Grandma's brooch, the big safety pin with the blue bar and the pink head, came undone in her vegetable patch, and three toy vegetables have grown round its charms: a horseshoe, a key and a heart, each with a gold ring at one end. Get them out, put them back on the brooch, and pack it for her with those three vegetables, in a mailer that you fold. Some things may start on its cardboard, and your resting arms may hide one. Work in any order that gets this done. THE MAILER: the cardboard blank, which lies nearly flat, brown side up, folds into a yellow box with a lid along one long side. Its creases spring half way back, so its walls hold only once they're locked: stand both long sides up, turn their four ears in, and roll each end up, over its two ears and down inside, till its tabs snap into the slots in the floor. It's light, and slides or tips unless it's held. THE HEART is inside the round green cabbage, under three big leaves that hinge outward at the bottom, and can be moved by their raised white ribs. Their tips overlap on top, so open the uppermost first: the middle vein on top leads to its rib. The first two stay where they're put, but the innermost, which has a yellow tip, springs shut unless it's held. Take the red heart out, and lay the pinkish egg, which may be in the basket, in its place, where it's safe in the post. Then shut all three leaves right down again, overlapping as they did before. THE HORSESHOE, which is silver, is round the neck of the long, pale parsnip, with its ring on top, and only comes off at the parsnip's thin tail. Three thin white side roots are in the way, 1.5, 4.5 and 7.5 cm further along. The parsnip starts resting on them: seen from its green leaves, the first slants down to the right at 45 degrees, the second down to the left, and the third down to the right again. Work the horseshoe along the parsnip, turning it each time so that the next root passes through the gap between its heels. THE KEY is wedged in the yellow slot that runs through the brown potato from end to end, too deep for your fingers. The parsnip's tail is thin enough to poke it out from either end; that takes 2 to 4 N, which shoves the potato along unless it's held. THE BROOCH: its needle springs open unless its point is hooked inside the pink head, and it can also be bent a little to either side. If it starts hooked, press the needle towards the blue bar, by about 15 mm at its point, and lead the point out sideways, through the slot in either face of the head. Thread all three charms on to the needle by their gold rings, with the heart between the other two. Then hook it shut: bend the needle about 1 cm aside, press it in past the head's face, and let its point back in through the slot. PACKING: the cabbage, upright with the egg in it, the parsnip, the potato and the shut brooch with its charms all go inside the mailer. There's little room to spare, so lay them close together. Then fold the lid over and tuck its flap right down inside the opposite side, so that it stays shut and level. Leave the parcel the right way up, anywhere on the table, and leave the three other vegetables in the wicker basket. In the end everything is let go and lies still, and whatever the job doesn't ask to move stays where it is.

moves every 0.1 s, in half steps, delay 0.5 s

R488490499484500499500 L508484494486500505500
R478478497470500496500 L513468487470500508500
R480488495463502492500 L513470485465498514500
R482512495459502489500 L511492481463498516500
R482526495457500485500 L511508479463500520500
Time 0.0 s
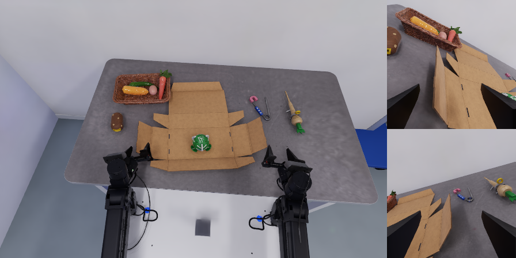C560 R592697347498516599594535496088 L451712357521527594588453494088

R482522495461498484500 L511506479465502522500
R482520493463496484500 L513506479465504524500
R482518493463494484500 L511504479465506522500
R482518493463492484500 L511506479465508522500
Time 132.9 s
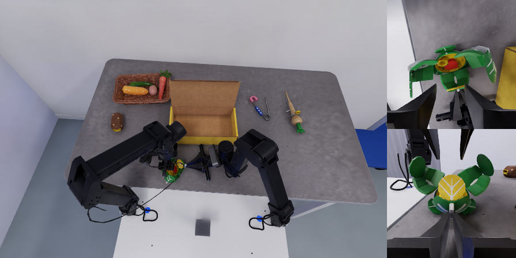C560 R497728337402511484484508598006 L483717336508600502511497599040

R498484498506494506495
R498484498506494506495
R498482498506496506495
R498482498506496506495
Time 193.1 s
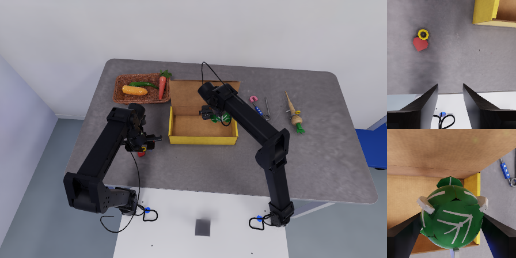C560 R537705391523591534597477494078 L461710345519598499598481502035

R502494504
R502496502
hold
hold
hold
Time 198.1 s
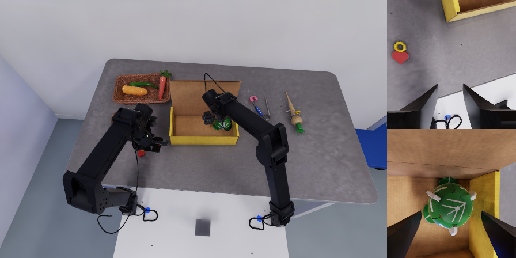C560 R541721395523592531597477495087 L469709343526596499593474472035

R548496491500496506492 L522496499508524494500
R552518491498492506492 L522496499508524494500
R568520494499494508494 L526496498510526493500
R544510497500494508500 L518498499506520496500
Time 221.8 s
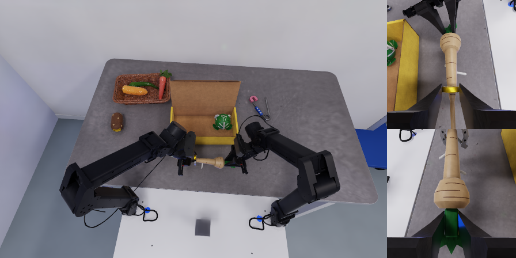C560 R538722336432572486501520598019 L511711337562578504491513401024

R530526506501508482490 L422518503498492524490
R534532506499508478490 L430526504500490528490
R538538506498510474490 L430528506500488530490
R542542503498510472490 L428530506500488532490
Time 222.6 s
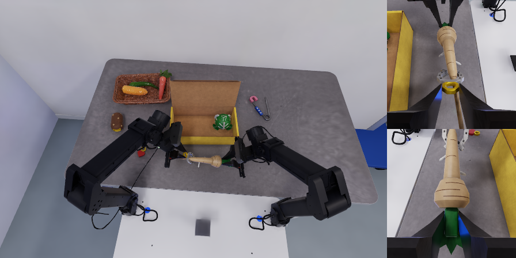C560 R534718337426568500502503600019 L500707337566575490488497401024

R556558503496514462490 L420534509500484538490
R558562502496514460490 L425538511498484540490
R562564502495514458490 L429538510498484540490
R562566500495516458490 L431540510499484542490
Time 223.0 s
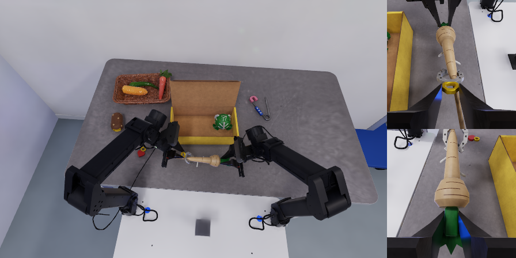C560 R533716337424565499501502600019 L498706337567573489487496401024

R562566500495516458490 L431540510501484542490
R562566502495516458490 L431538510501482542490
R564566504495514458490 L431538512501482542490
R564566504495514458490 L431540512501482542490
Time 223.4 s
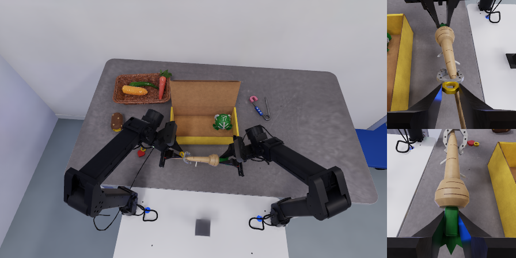C560 R532715337423563499500501600019 L497705337568572488486497401024

R564566502495516458490 L431540512501482542490
R564566502495516456490 L433540512501482542490
R564566502495516456490 L433540512501484542490
R564566502495516456490 L431540512501482542490
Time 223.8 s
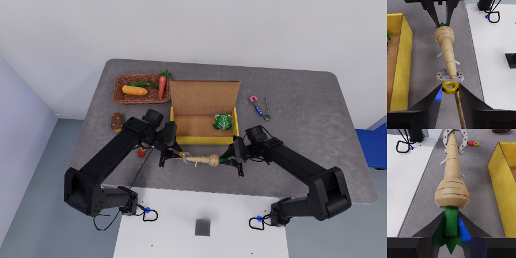C560 R532715337422563499500501600019 L497705337568572488486496401024

R564566502495516456490 L433540512501482542490
R564566502495516456490 L433540512501484542490
R500500500500500500490 L500500500500500500490
hold
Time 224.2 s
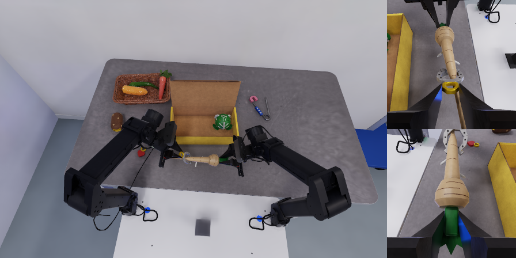C560 R532715337422563499500502600019 L497705337568572488486497401024

R504504500
R504506500 L494502502
R504506500490500497490 L496502498510498505490
R504506500482498497490 L498502496522498507490
R506504500476496498490 L500502496529496510490
R506504500474496496490 L500504498529496510490
R506504500474496496490 L500502498529494510490
R506504498474496498490 L500502496529492510490
R506504498476496498490 L500500498527490510490
R506504498476496498490 L500500498525490512490
R506504496476496496490 L500500500525490514490
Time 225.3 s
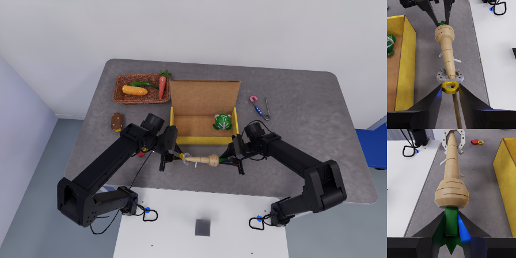C560 R531715337423563490498513599019 L497705336566575498486509401024

R506504496474496498490 L500498500527488514490
R506504496484496497490 L500498502517490509490
R506504496492498499490 L498498504508494503490
R506504496 L500498504
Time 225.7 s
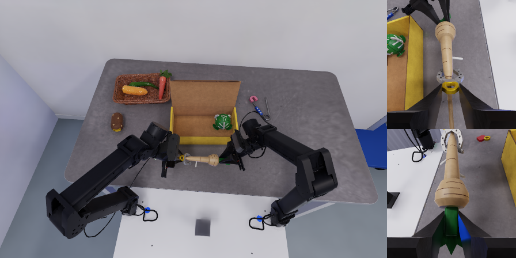C560 R531715337423560478495528596019 L497706334561578514488526404024

R506504498 L500496504
R504504498 L500496504
R504504496 L500496504
R504502498 L500496504
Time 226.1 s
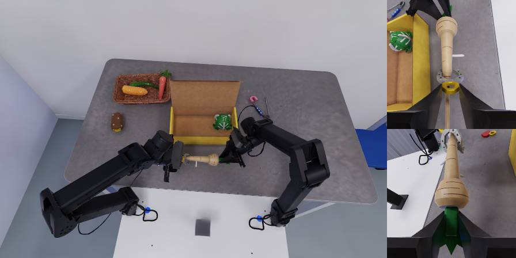C560 R531715337424558470493539592019 L497706334554580527490537408024

R504504498 L500496504
R504504496 L500496504
R504504496 L502496502
R504504496 L502496502
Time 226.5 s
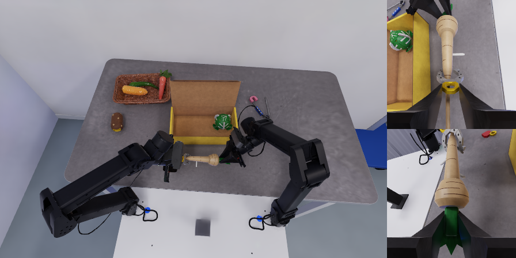C560 R532715337424558470492538592019 L497706334553580527490538408024

R504504496
R504504496
R504502496
R502502498
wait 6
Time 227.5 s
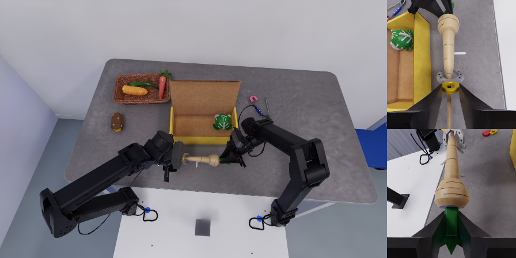C560 R532715337425558469493540592019 L497706335553580528490538408024

L490498499498498504490
L478494497499496508490
L468496498498496506490
L466498498
L468498496
L469498492
L482500493
L494502492
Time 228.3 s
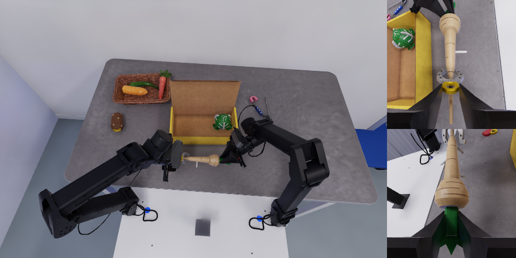C560 R532715337425558469493540591019 L495705335552581529492538408024

R500500500512504499490 L478496495486500499490
R500500500526506500490 L456490499474498498490
R498500504534506500490 L446490495466498496490
R496500506534506500490 L443492490464500496490
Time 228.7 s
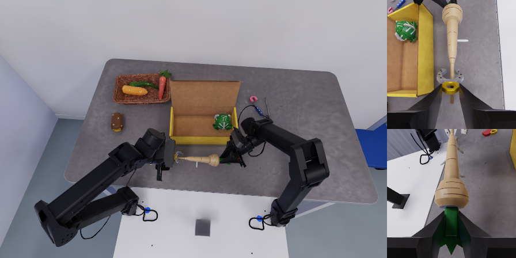C560 R532715337425558469493540591019 L489704335550581530493538408024

R496498506522504501490 L465496488478502497490
R498498504518504501490 L471496488482502497490
R498500504516506501490 L469492490482502497490
R498498504518506501490 L467494490480502495490
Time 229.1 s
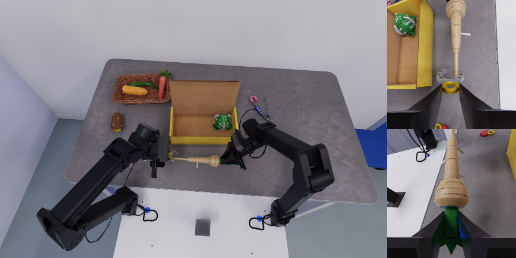C560 R532715336424561476495531595019 L483702336551583524497529404024

R496498506512504501490 L483496487486504495490
R496498506510502501490 L487496487490502497490
R498498504510502501490 L487494489490502497490
R498496504512502501490 L485496491488500495490
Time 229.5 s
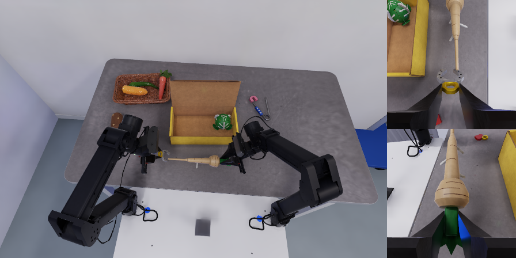C560 R532716336424564487497517598019 L475700336551585513499516401024

R498496506510502501490 L489498489488502495490
R496496506510502501490 L491496489490502495490
R496498504510504501490 L491494491490500495490
R498496504510504501490 L489494491490500495490
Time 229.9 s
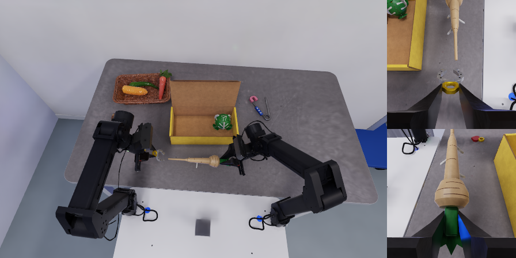C560 R532716336424564492498510599019 L470699336551585508500509400024

R498496506506502502490 L495496488492502497490
R496496506 L501498488494502496490
R496496504 L505498490496502496490
R496496504 L505498492496500496490
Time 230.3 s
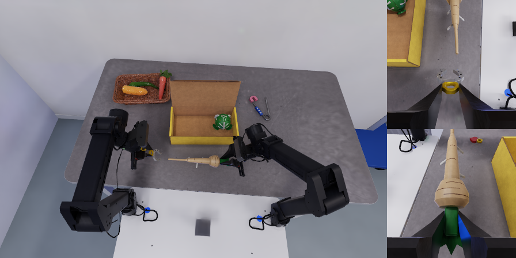C560 R532716336423564496499505600019 L467698336552585504501504400024

R496496504 L505498492496500496490
R498496504 L503500492496500496490
R498496504 L503500492496500496490
R498496504 L503498492496500496490
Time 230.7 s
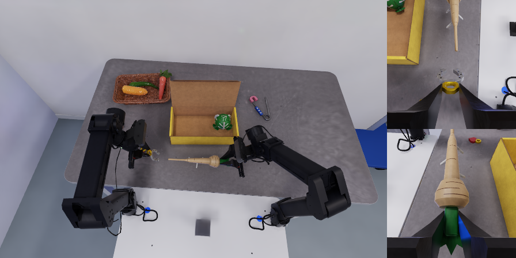C560 R532716336423564498500503600019 L465698336552585502501502400024

R498496504 L505498492496500496490
R498496504 L505500492496500496490
R498496504 L505500492496502496490
R498498504 L505500492496502496490
L505498490496500496490
L505498492496500496490
R514516501502502496490 L491512491495500512490
R528532500503504490490 L477526491494500528490
R538542500503506486490 L465536492495498540490
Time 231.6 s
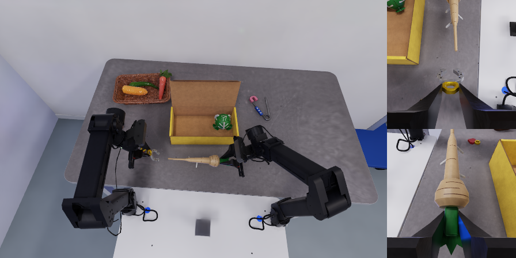C560 R532716336423564499500502600019 L465698336552585502501502400024

R540542502505506486490 L463538492495498542490
R540540502505506486490 L463538490495498542490
R540540502507504486490 L461538490497496542490
R538540502507504486490 L461538490497496544490
R538542502505504486490 L461536492497498544490
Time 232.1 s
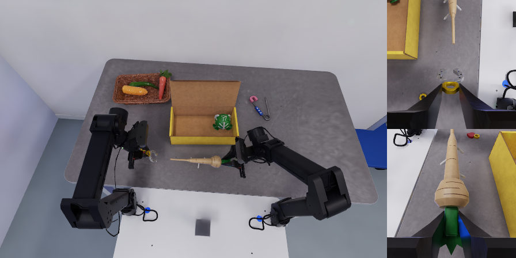C560 R535719336425567500502502600019 L463701336542591502499503400024

R524526502503502492490 L459536493497498544490
R512512501 L459536493495498544490
L459536493495498544490
L459534493497498544490
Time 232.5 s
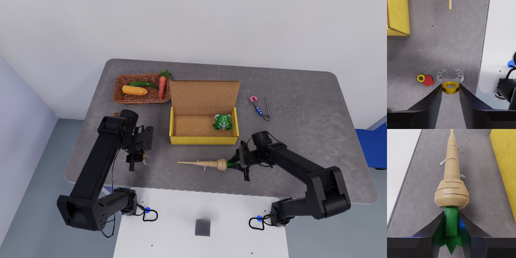C560 R543727336432573505506500600019 L456708336516599502499502400024

L459534493497500544490
L457532493497500544490
L457532493497500544490
L459530493497500544490
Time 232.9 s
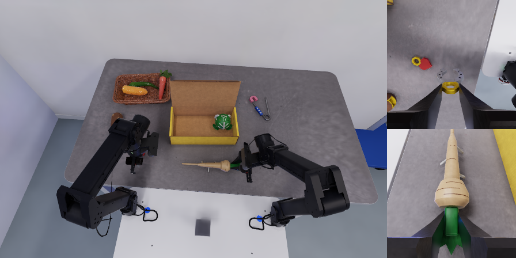C560 R546731337435576507508497600019 L448714336488599502498502400024

L473530492496502538490
L490532493496502532490
L511532491497500518490
L525528490497498510490
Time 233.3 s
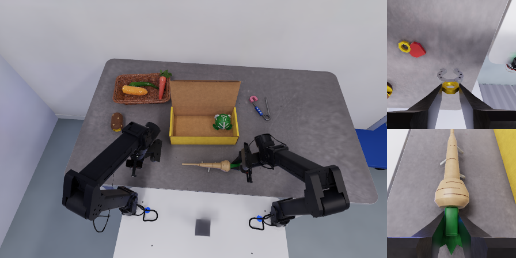C560 R547731337435576507508497600019 L441721335462592501497500400024

L531528490
L529530488
L523526489498496496490
L525532488497492490490
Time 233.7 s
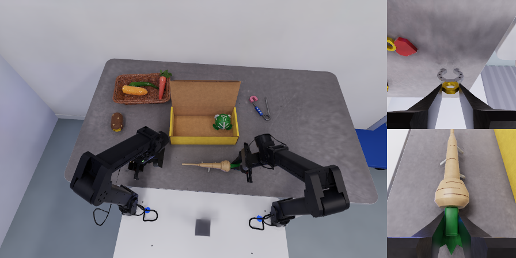C560 R547732337435576507507497600019 L438727335443582501496498400024

L529538488495492490490
L529542488495492488490
L525538486495492488490
L519532487497494490490
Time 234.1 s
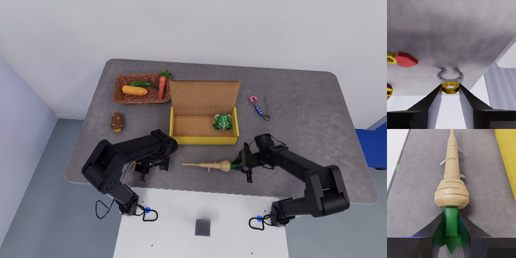C560 R547732337435576507507497600019 L441730335436577503493498400024

L515532487496494492490
L513530487496494492490
L513530487496494492490
L511528487496496492490
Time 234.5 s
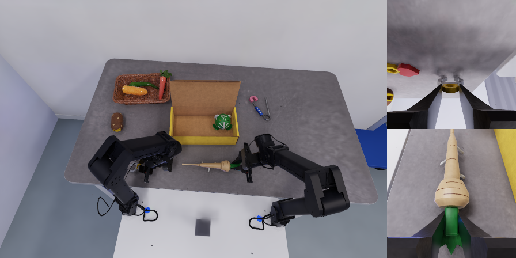C560 R547732337435576507507497600019 L444733335437577503494498400024

L509522487496496492490
L507516488494496494490
L505514488494496494490
L505512488494496494490
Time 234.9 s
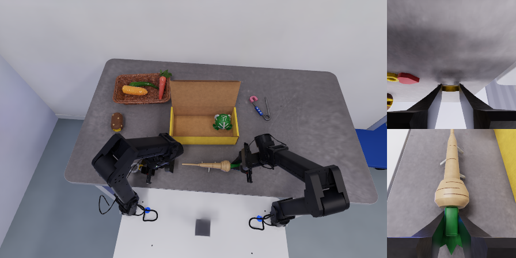C560 R547732337435576507507497600019 L446737335437578503494499400024

L505512488494496494490
L505512488494494494490
L505512488496494494490
L505510488496496494490
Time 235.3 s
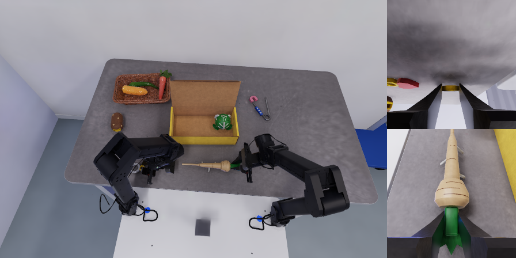C560 R547732337435576507507497600019 L446738335438578503494499400024

L505510488496496494490
L505510488494496494490
L505510488494496494490
L505510488494496494490
L505510488494496494490
R498498500 L507516488494496494490
L509522487494496494490
R496498500 L509520487496496494516
R496498500 L507514488496496494516
R496496502 L505484492496496496514
R496496502 L507462486494496498500
R496496502 L503442490
R498496504 L492430495497502510500
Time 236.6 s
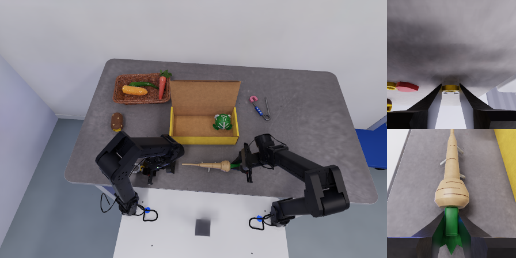C560 R547732337435576507507497600019 L447740335438579502495499400024

R498496504 L478450507506490508500
R498498504 L465470520516480503500
L460480529522472501505
L462482532526470498505
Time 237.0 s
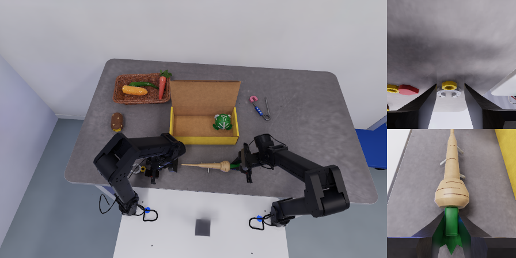C560 R546731336435576506507497600019 L451738334444583500498498400039

L464484534526470498506
L464484536524470499500
L464484534524468499505
L464484534524468497500
